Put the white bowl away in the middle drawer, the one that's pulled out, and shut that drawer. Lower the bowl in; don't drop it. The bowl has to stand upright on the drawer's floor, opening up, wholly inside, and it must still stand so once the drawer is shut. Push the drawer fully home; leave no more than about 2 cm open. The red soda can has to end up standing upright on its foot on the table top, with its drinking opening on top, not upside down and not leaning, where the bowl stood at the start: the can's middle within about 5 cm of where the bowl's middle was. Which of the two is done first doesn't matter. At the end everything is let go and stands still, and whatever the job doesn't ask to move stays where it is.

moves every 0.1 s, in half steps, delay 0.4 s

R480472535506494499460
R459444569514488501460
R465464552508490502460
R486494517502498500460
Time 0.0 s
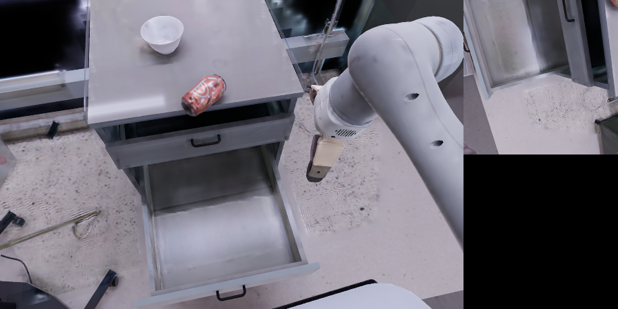C561 R539631330480595523497523403165e567590225

R501502504500500500460
R502500500500500500460
R502500500500500500468
R502500500500500500483
R502500500500500500495
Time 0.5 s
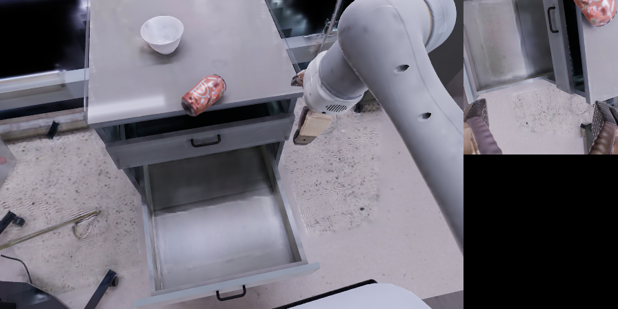C561 R534624339479594528502529404096e565591232

hold
hold
R488504526502498500500e495504522
R453514598510490500500e483514580
R397534687523480499500e458532651
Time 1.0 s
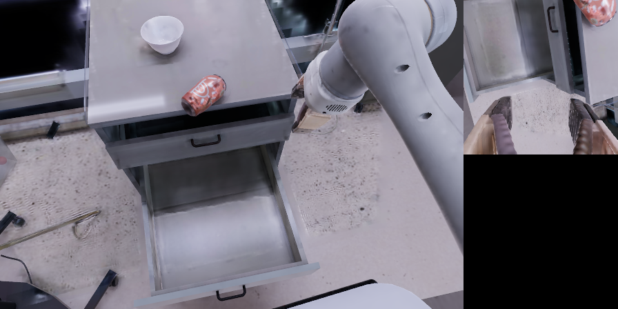C561 R534624339479594528502529404057e565592235

R336558743529472498500e422550702
R286578759532468494500e379568722
R351558652515480495500e414546637
R331564632516480493500e397554621
R300556660533476491500e367568627
R333564595516478493500e399552589
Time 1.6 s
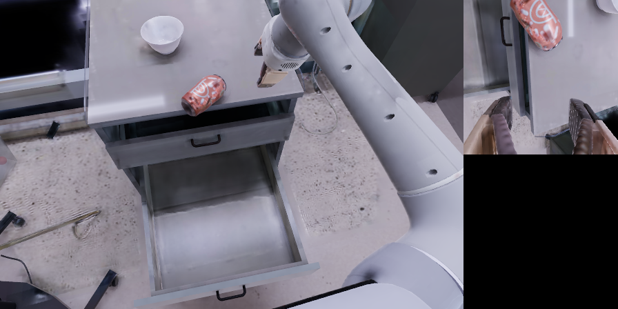C561 R518627372476588540512544411057e558597257

R366550562511484494500e415544562
R406520556515490495500e434534543
R426528523505492497500e453522527
R478510506
R500496502
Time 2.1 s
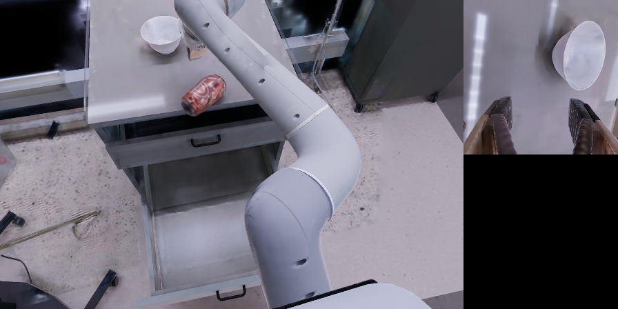C561 R473642412472580554533561427057e530612291

R498498500
hold
hold
hold
R489524514
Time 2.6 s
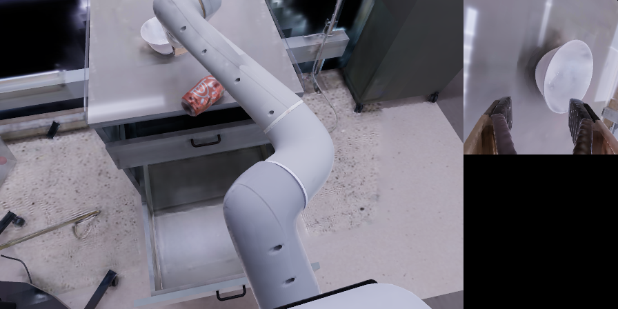C561 R463645417471578556536563431057e522616296

R480546528
R475564533
R476562534
R487538522
R496522511
R498512510
R500508508500502498460
R501504504500502498460
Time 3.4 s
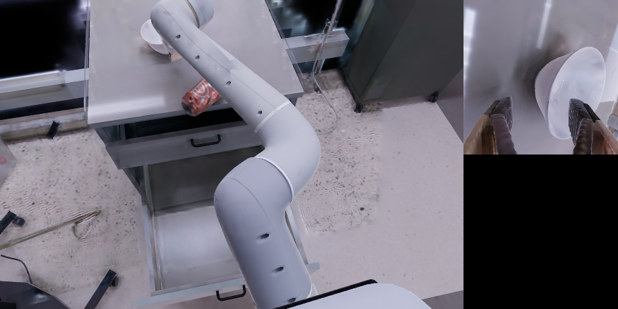C561 R458655423470578556536563431057e519621300

R500500502500500500460
R502502500500500500476
R502504500500500500492
R502500500500500500494
R502500500500500500494
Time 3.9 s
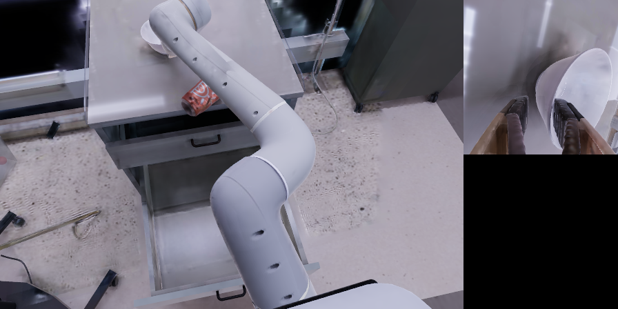C561 R457658425471578556536563431016e517623302

R502500500500500498494
R512458480
R520414461497500497494
R514420472
R499458494
R496492499
R496492499
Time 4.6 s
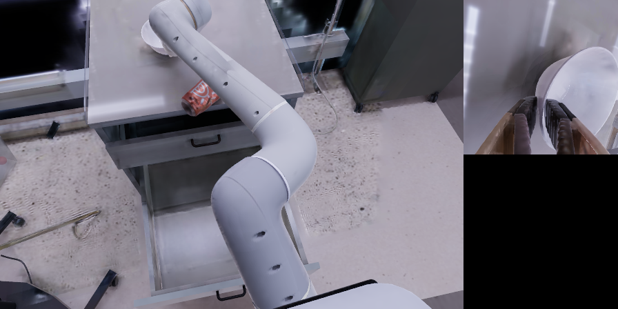C561 R459655422473580554537561430007e517622301

R498492500
R498492500
R500492500
R500494502
R500496502
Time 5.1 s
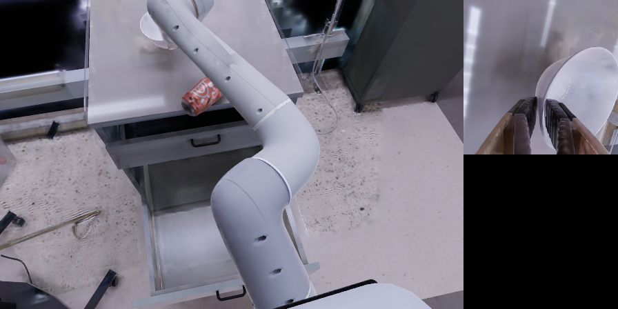C561 R460649420473579554537561430007e517619300

hold
hold
hold
hold
hold
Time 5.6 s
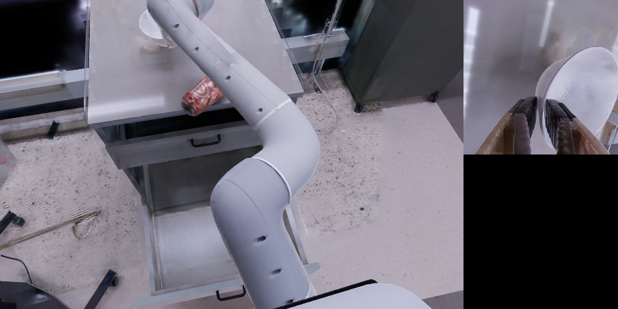C561 R460647420472579555537561430007e518619299

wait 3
R510496492500500502494e514492493
R538484473496502507494e544476477
R577460447493504513494e584456450
R608434415493504515494e615438420
R620416376492502517494e635426385
R620402339493502515494e642422350
R614398308498502512494e633422316
R594406277501500506494e615426287
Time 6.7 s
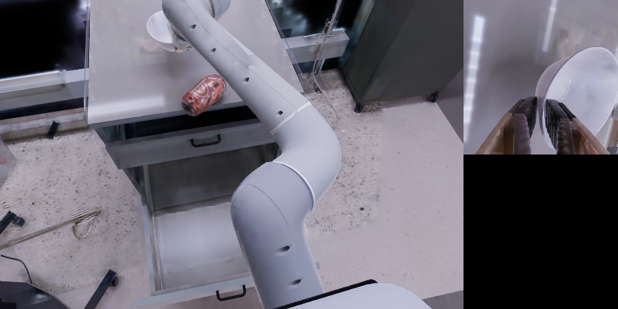C561 R466646414469580552534560428007e525615295

R575424262503502497494e584436268
R554448264502502488494e547448267
R535476276504504482494e515460276
R521500302502506480494e490474296
R510512337503504478494e476488331
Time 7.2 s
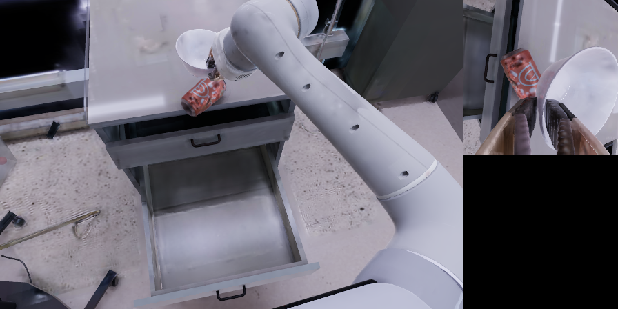C561 R491628372461580546529558423007e557597257

R513522382502508482494e468494371
R516520434501508488494e476496419
R505506475e489498467
R501502494
hold
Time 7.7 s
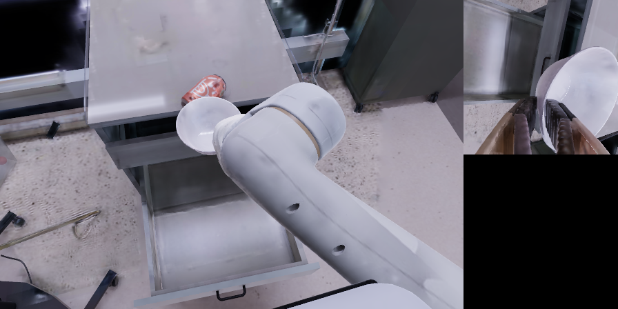C561 R498625316475585546536553423007e561588205

hold
hold
hold
hold
R505508507e501500504
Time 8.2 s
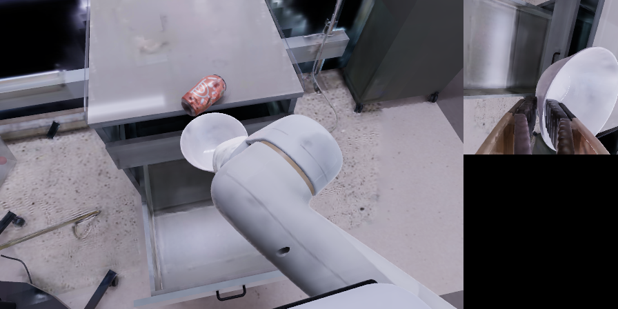C561 R499627311479586547536552422007e558588197

R517526524498502498494e506500518
R534556550497506495494e512502539
R550588572495508493494e520506561
R562616585494508491494e528514580
R570640593494506489494e535522595
R579668590492506490494e546534604
R583692583490504490494e554548612
R575708571490498490494e561562615
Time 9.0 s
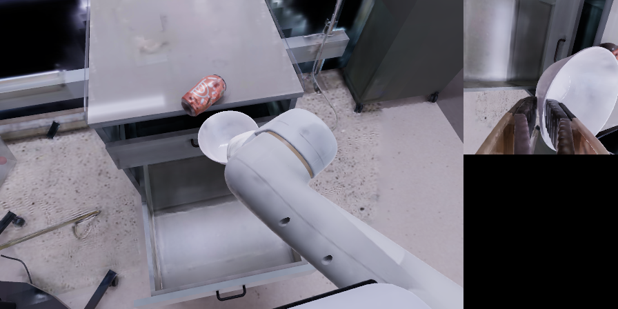C561 R508640322486587547535549420007e561589206

R564720554491494494494e568578613
R552726535493492496494e572592603
R536728514492490500494e574604595
R514722493493486505494e574616583
R495712476496484509494e573624571
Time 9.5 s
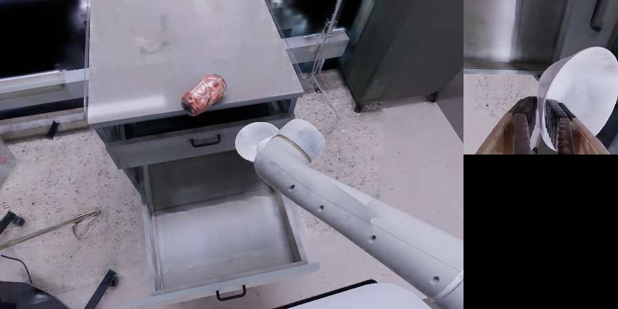C561 R527684344496590544540542418007e573600232

R477696462498482512494e568628557
R463674451497482514494e562630544
R450650446498484518494e555626532
R446624446500486518494e545616520
R446600448501488516494e536602512
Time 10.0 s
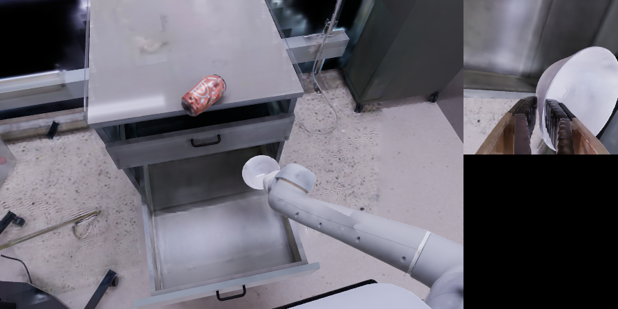C561 R533732347492590543548541423007e589624252

R448574454501490515494e527584506
R457550462499492512494e520562502
R472528476500496508494e510538500
R488512489e504516499
R493502496
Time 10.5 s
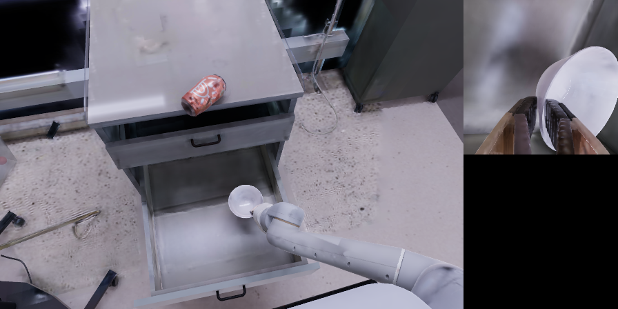C561 R522769335474587542554549432007e602654259

R494498499
R496498499
R496500499
R494500499
R496500499
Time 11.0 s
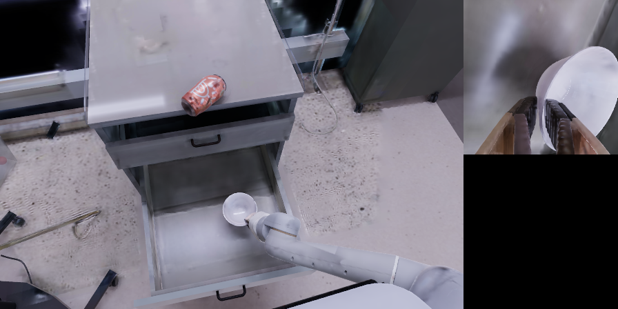C561 R517774331469586541553552433007e605662259

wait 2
R498514500
R498528500
R500528498
R504520499
R504514501
R504510501
R502508502
R503506503
R504504501498500500540
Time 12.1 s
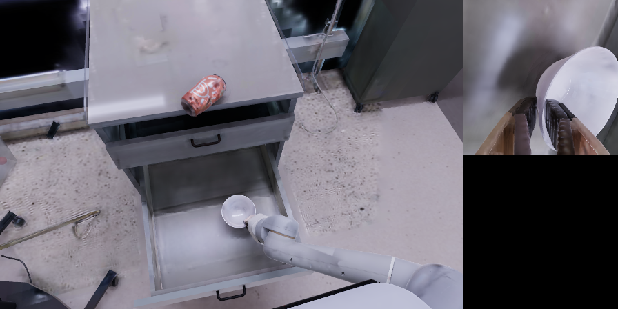C561 R517778331468585541554552434007e605665261

R504504501498500500540
R506504501500500500539
R506502499500500500520
R504502499500500500507
hold
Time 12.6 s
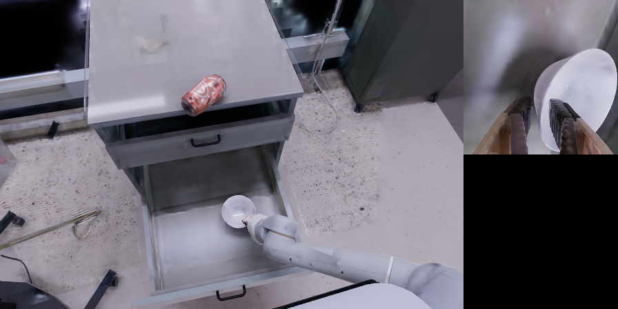C561 R516779331468585541553552434026e605666261

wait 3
R517458479
R533416460
R529432480
R513474499
R496496499
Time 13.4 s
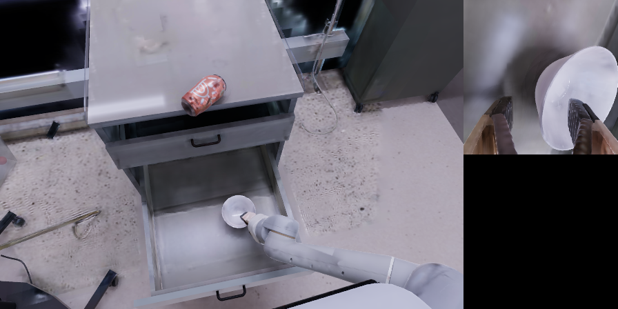C561 R517780331468585541554552434055e605666261

R496496499
R496496499
R496498499
hold
hold
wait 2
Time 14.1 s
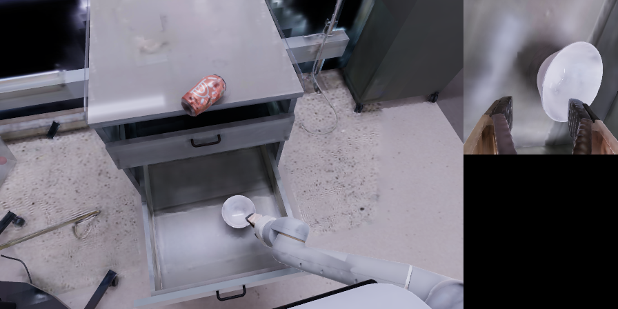C561 R521769326468585541553552434055e606654251

hold
R504478480498504500500e500478480
R514428425493512503500e501428418
R532386358487520501500e490370345
R556386303482528490500e460336293
R571420280478532477500e424334288
R574458297477532473500e404362318
R559482365484522478500e422412383
R532492445494510489500e462462449
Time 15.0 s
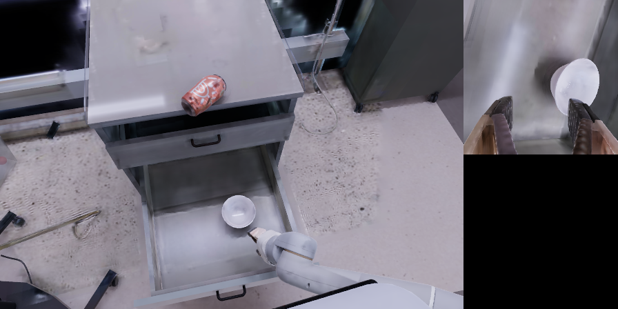C561 R523755304470588536545547424055e604640234

R508496490
hold
hold
hold
R502530500500500498460
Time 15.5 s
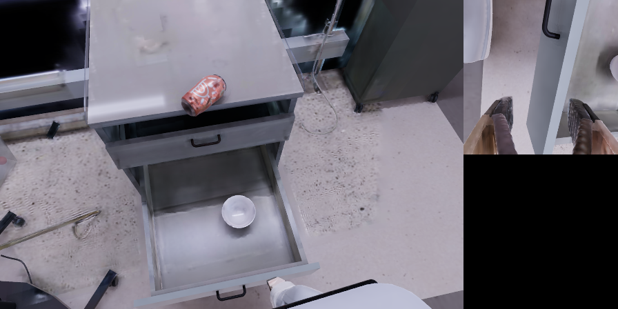C561 R534747270489596527535529411055e590615201

R501560504500500498460
R492552498497498503460
R490552498497498503477
R497566503500500500494
R492552498
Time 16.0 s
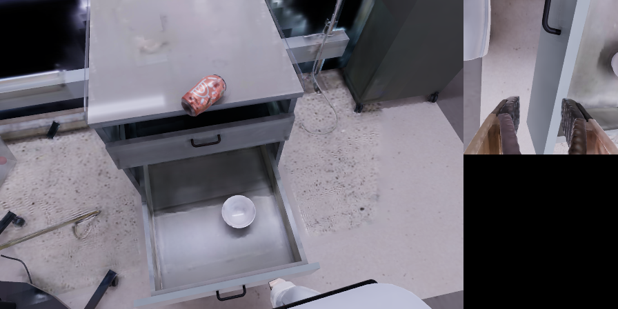C561 R535750270491595529535530411032e592618204

R490532500
R496524509
R492522521
R491516531
R487508550502500502500
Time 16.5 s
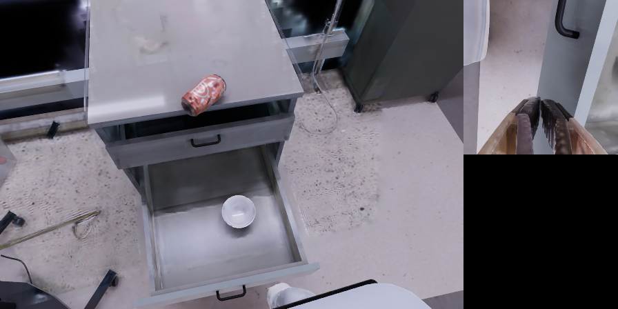C561 R534763271490596528535530411000e603633219

R484504564503502503500
R482502574
R484498554503502503500
R487498552506502501500
R487502561504504501500
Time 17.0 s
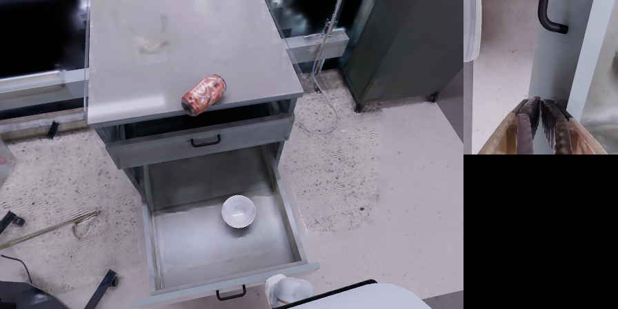C561 R533766278490595528535530411000e606639228

R483502572503504503500
R485498552
R485498550
R487502561504502501500
R483502572506504501500
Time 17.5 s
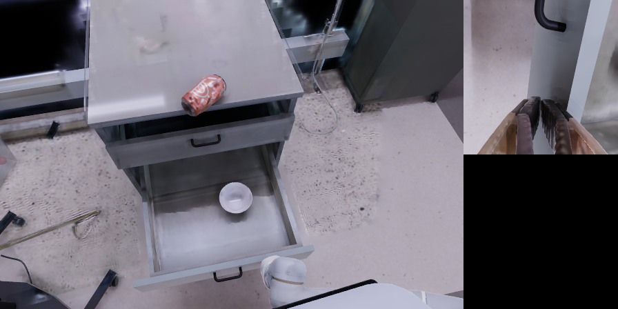C561 R531767291491595531532532411000e606644237

R487498552
R487500550
R487504561502502502500
R482502574503504503500
R487498550
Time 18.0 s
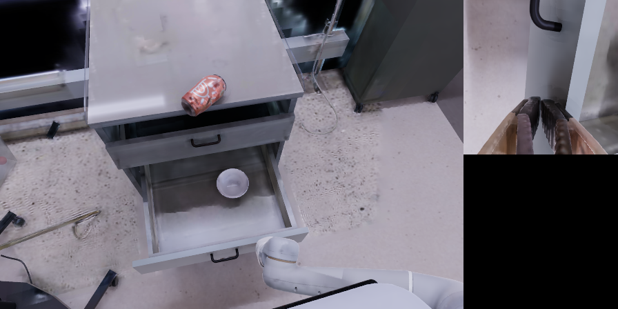C561 R527766307490593535529536412000e605649248

R488498549504502501500
R487502561504502501500
R483504572506502501500
R487500550
R488500549503502503500
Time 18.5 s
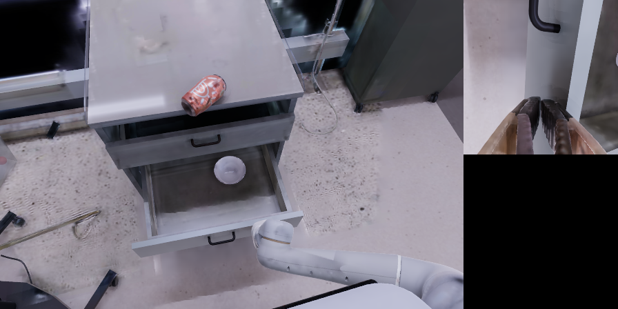C561 R525766321490592538526539412000e602652256

R489504561
R483504572504502501500
R485498552
R486500548504502501500
R487504561504504501500
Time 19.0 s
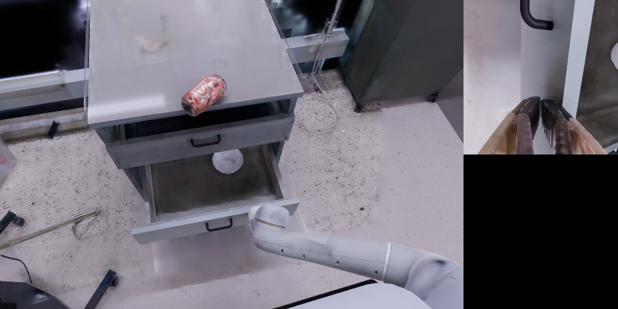C561 R523766334490591540524542412000e599655264

R485504572504504501500
R500500500500500500500
R500500500500500500500
R504498531
R499504512
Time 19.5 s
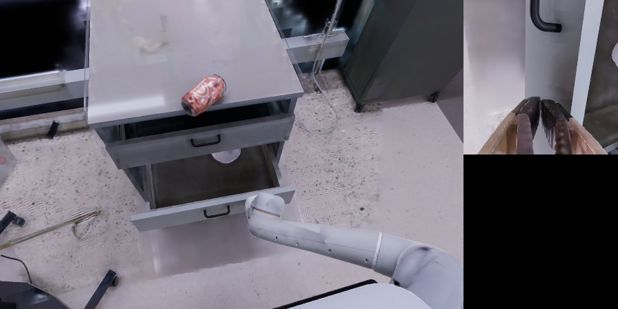C561 R521766345491590542522543413000e597657269

R502506498
R502504500
R502504500
R502504500
hold
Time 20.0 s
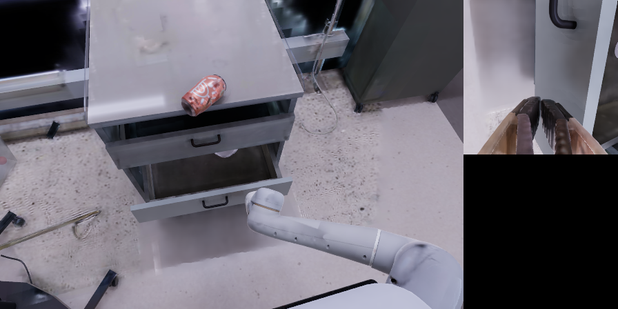C561 R521765346491590543521544412000e596657270

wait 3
R496506518
R493510535502502500500
R490508539
R491502535504502501500
R490500539
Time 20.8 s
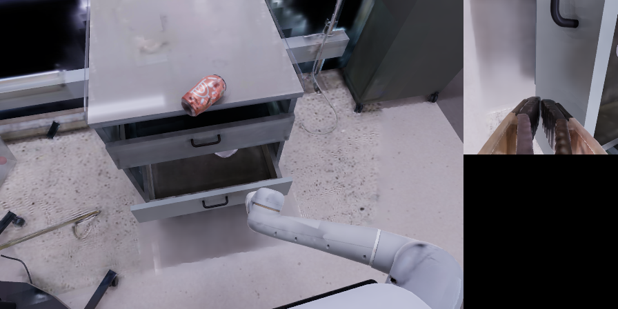C561 R521766347492590542521543412000e596657271

R489500541503500503500
R488498549505502503500
R486496554506502501500
R486496556506502501500
R486496556506502501500
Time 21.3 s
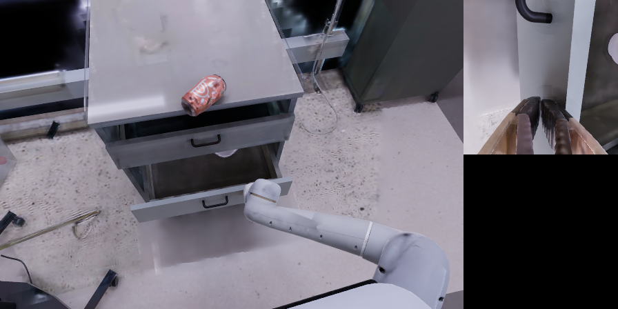C561 R520767356492589544519545413000e593660276

R486496554
R488496547506500501500
R492496529
R493498523
R495498523
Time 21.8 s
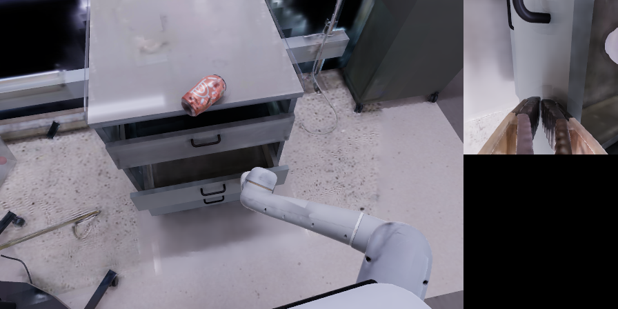C561 R517767368492588547517548414000e589663282

R493496525
R493496521
R494496517
R495496515
R496496511
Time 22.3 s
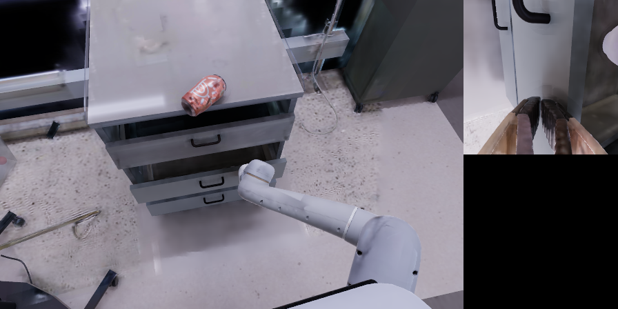C561 R516767375492587549517549415000e586664286

R496496511
R496496511
R496496511
R496496509
R496496509
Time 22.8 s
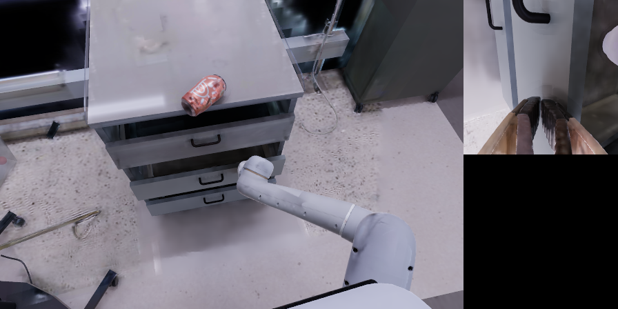C561 R515767378492587549517549415000e584665288

R496496507
R497496505
R497496503
R497496503
R497496503
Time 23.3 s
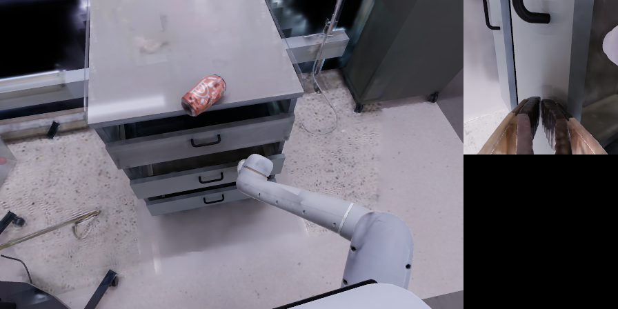C561 R515767379492587549517549415000e584665288

R499498504
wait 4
R505468477
R508436451
R518412436
R520404433
R517396440498498502514
R511394447498494502507
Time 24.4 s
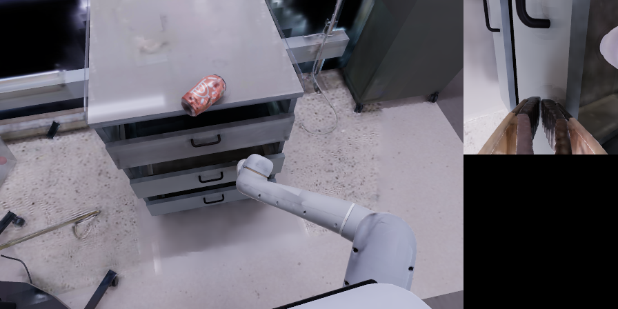C561 R514763377491587549517550415000e585662286

R506388460497488503510
R500386469495484503506
R497382485495482505516
R492382490494480507512
R491384492494480509518
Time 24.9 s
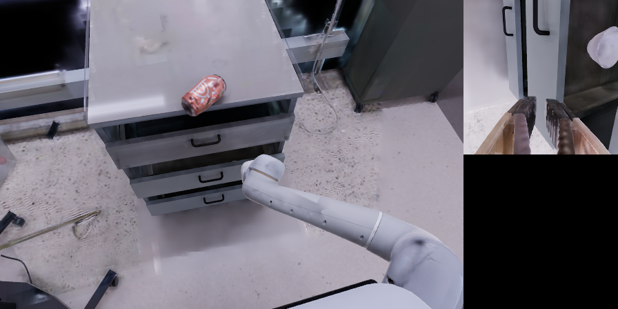C561 R516739362487587547520549415009e590646271

R489384494492478507513
R489384494492478507519
R483384492494478509513
R481384492492476509518
R481386492492476509513
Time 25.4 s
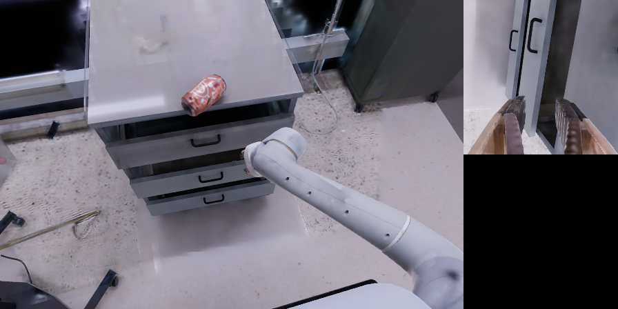C561 R513710359474589538534545418033e590634260

R479384493492476509519
R479384492492476509513
R475386495494474509518
R474386497494474509513
R464394517492476507518e431468555
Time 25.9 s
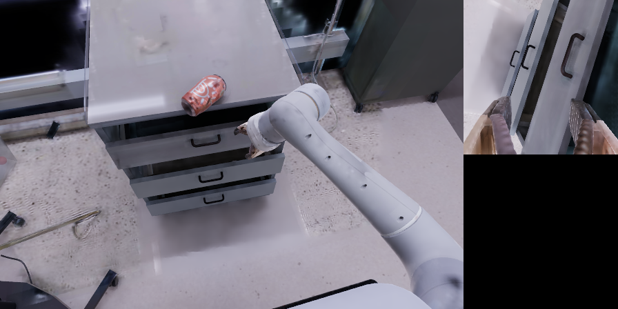C561 R510683357462589526547543423059e587629259

R458402536492476507512e409460571
R452436551497482503511
R453470559498490502506
R460490555496492501500
R472494537498494500500
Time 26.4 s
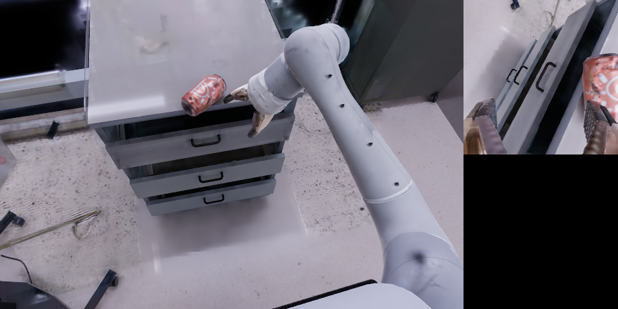C561 R506654358451586510560542432088e576624268

R477504530
R483512531
R484514527
R485512521
R490510516
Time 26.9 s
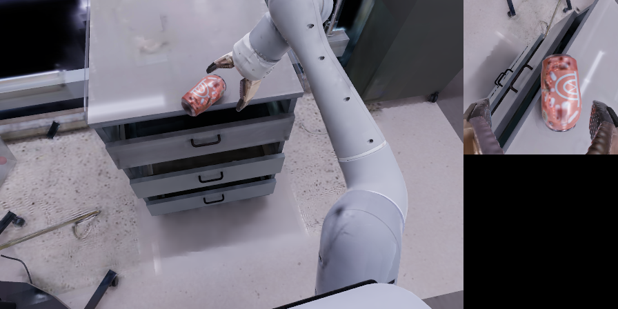C561 R497645372448585504565543437099e557620284

R491510512
R494508511
R494508507
R496508507e487490503
R497508505e485486501
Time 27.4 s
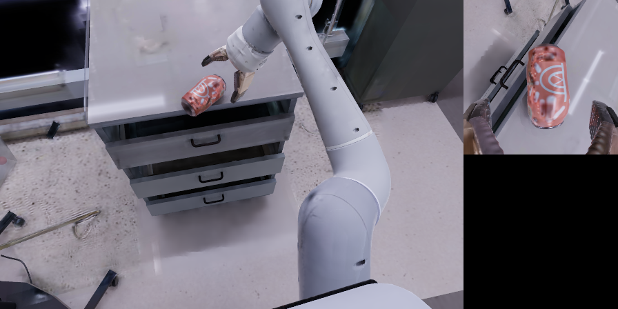C561 R494646378448585504565543438099e551621290

R499506506
R495502503
R498504502
R500506498
R501504496
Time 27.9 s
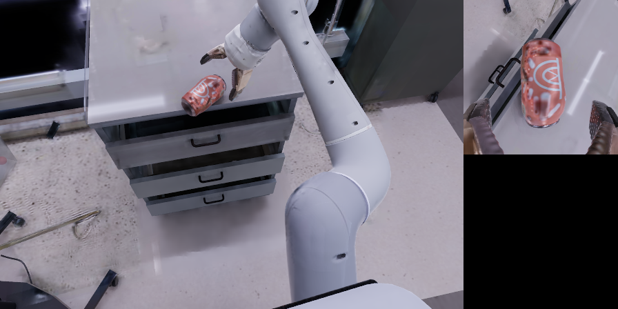C561 R492647382448585503565543438099e547621292

R501504496
R501504496
R500504498
hold
hold
hold
